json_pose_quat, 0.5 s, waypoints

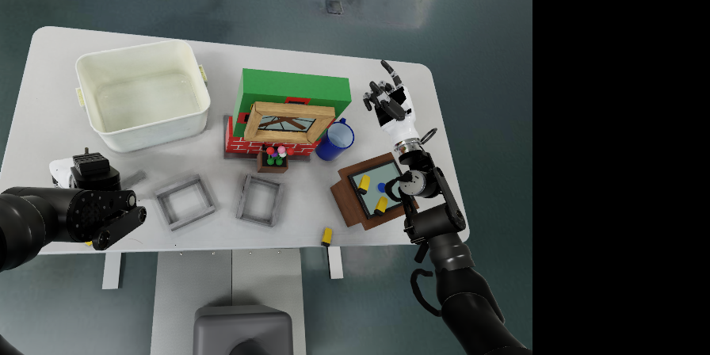R 621 -181 233, 52 50 70, 84 -46 -30, 89, tips -70 98 178, -70 202 185, -67 123 143, -86 121 132, -107 126 124. L 370 381 55, -17 -16 -97, 81 54 -23, 48, tips 30 104 191, 32 187 200, 40 128 150, 61 130 141, 82 136 135. Camera 195 170 748, 31 -19 -93, 0 -98 20
{"right": {"position": [0.621, -0.181, 0.233], "rotation": [0.517, -0.384, -0.067, -0.762], "gripper": 0.089, "thumb": [-0.070, 0.098, 0.178], "index": [-0.070, 0.202, 0.185], "middle": [-0.067, 0.123, 0.143], "ring": [-0.086, 0.121, 0.132], "little": [-0.107, 0.126, 0.124]}, "left": {"position": [0.370, 0.381, 0.055], "rotation": [0.037, -0.466, -0.877, 0.111], "gripper": 0.048, "thumb": [0.030, 0.104, 0.191], "index": [0.032, 0.187, 0.200], "middle": [0.040, 0.128, 0.150], "ring": [0.061, 0.130, 0.141], "little": [0.082, 0.136, 0.135]}}

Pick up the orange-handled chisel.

{"left": {"position": [0.376, 0.375, 0.012], "rotation": [0.051, -0.417, -0.907, 0.031], "gripper": 0.046}}
